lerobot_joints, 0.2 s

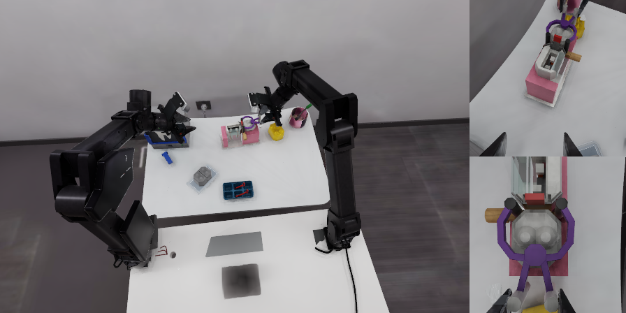R joints 12 134 116 -66 -28 -83, 452 -132 130, -4 49 -87, 100 9 0, 32. L joints -8 97 67 -23 40 40, 391 127 219, 31 -72 -62, -90 -43 5, 38. Camera -115 12 931, 46 -3 -89, -10 -100 -2
{"right_j1.pos": 12.3, "right_j2.pos": 134.4, "right_j3.pos": 115.6, "right_j4.pos": -65.7, "right_j5.pos": -28.2, "right_j6.pos": -82.7, "right_grip.pos": 37, "left_j1.pos": -8.5, "left_j2.pos": 96.6, "left_j3.pos": 66.9, "left_j4.pos": -23.4, "left_j5.pos": 40.5, "left_j6.pos": 40.5, "left_grip.pos": 43}

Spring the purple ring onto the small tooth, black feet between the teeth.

{"right_j1.pos": 12.3, "right_j2.pos": 134.1, "right_j3.pos": 115.1, "right_j4.pos": -65.5, "right_j5.pos": -28.2, "right_j6.pos": -82.7, "right_grip.pos": 44, "left_j1.pos": -12.3, "left_j2.pos": 93.6, "left_j3.pos": 59.0, "left_j4.pos": -16.9, "left_j5.pos": 25.2, "left_j6.pos": 26.3, "left_grip.pos": 45}
